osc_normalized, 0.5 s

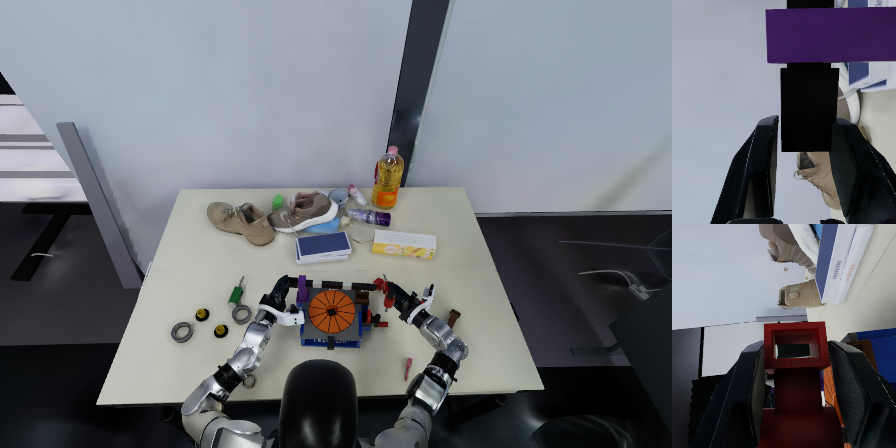R 419 -155 147, 73 68 -5, -9 2 -100, 33. L 410 128 160, 96 -28 -1, -1 0 -100, 26. Camera -84 -17 987, 66 2 -75, 7 -100 3

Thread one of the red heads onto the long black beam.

[0.000, -0.004, 0.005, -0.003, -0.001, 0.000, 1.00, 0.000, 0.000, 0.000, 0.000, 0.000, 0.000, 1.00]
